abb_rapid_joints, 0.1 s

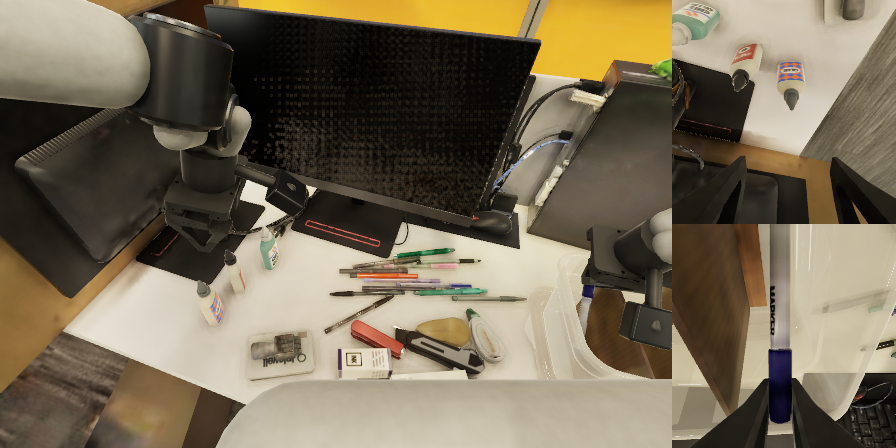R joints -67 100 -80 -128 -59 -32 -37, 342 -320 131, 27 -6 -96, 29 96 3, 13. L joints -116 59 -108 -123 18 47 -64, 360 224 219, 1 26 -97, -100 3 0, 55. Torso joints 560. Base. Camera 61 60 538, 69 0 -72, 0 -100 0
T_ROB_R: MoveAbsJ [-66.7,99.7,-80.1,-127.6,-58.9,-32.4,-37.0], vmax, fine, tool0;
T_ROB_R: g_MoveTo 13.3;
T_ROB_L: MoveAbsJ [-115.6,58.5,-108.0,-122.6,18.2,47.3,-64.4], vmax, fine, tool0;
T_ROB_L: g_MoveTo 54.7;
Set_torso [560.0];
Set_base [0.0,0.0,0.0];

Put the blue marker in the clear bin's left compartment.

T_ROB_R: MoveAbsJ [-65.7,99.2,-80.8,-127.4,-60.5,-30.9,-36.3], vmax, fine, tool0;
T_ROB_R: g_MoveTo 8.4;
T_ROB_L: g_MoveTo 55.6;
